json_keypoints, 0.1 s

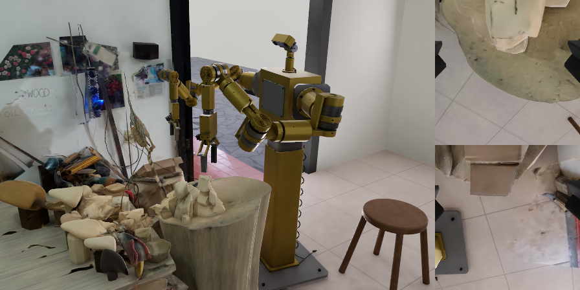R 437 -459 86, 3 1 -100, 2 -100 -1, 91. L 490 349 229, 0 3 -100, -65 -76 -3, 91. Camera 939 1677 841, -32 -88 -34, -94 34 0
{"right": {"points": [433.2, -459.9, 205.8, 435.6, -403.2, 86.4, 437.4, -514.2, 85.4]}, "left": {"points": [489.4, 345.3, 349.2, 453.9, 306.9, 227.8, 525.6, 391.3, 230.7]}}

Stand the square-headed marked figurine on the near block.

{"right": {"points": [433.2, -460.1, 205.7, 435.7, -403.5, 86.3, 437.5, -514.4, 85.3]}, "left": {"points": [496.8, 331.4, 356.4, 462.4, 292.0, 235.0, 537.1, 373.8, 237.9]}}
